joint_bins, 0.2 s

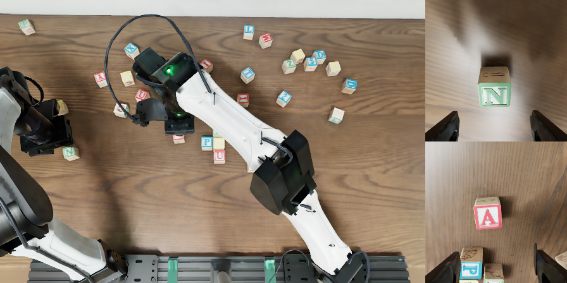R joints 45 140 135 -79 -1 -49, 348 106 99, 5 7 -100, 99 8 6, 54. L joints 28 109 78 -63 1 9, 294 402 67, -6 -3 -100, 31 -95 1, 53. Camera 62 34 787, 32 -2 -95, 0 -100 2

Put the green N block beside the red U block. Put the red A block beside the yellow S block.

128 130 124 131 128 128 133 128 128 128 128 128 128 134
